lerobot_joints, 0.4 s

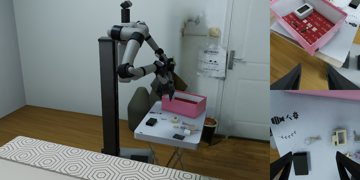R joints 6 54 -43 -143 -33 74 -53, 325 -116 152, 7 18 -98, 92 -39 -1, 69. L joints 9 96 -26 -108 35 -28 -42, 359 283 207, 22 -75 -62, -96 -28 -1, 39. Torso joints 706. Base. Camera 299 -1828 837, -10 93 -34, 99 11 0
{"right_j1.pos": 5.7, "right_j2.pos": 53.5, "right_j3.pos": -43.3, "right_j4.pos": -142.9, "right_j5.pos": -33.0, "right_j6.pos": 74.2, "right_j7.pos": -52.8, "right_grip.pos": 76, "left_j1.pos": 8.6, "left_j2.pos": 95.7, "left_j3.pos": -25.9, "left_j4.pos": -108.5, "left_j5.pos": 35.3, "left_j6.pos": -27.6, "left_j7.pos": -41.8, "left_grip.pos": 43, "t1.pos": 705.7, "forward.pos": 0.0, "left.pos": 0.0, "turn_left.pos": 0.0}

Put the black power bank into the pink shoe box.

{"right_j1.pos": 13.8, "right_j2.pos": 63.8, "right_j3.pos": -36.4, "right_j4.pos": -149.0, "right_j5.pos": -27.3, "right_j6.pos": 70.2, "right_j7.pos": -47.5, "right_grip.pos": 78, "left_j1.pos": 8.6, "left_j2.pos": 95.7, "left_j3.pos": -25.9, "left_j4.pos": -108.5, "left_j5.pos": 35.3, "left_j6.pos": -27.6, "left_j7.pos": -41.8, "left_grip.pos": 45, "t1.pos": 705.7, "forward.pos": 0.0, "left.pos": 0.0, "turn_left.pos": 0.0}
